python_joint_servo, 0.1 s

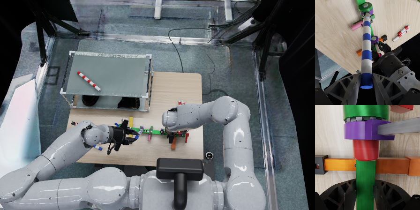R joints -1 -89 -51 -86 -92 -38 -6, 335 3 25, 0 1 -100, -100 6 0, 22. L joints 16 7 15 -127 172 16 36, 260 170 211, 16 -68 -71, 83 -29 47, 16. Camera -23 53 1304, 38 2 -92, 5 -100 0
right.servo_j([-0.014, -1.545, -0.896, -1.493, -1.601, -0.659, -0.098])
right.gripper.move(0.022)
left.servo_j([0.282, 0.120, 0.265, -2.212, 2.999, 0.278, 0.630])
left.gripper.move(0.016)

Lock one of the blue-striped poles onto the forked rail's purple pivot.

right.gripper.move(0.009)
left.servo_j([0.296, 0.147, 0.283, -2.231, 3.055, 0.300, 0.582])
left.gripper.move(0.000)
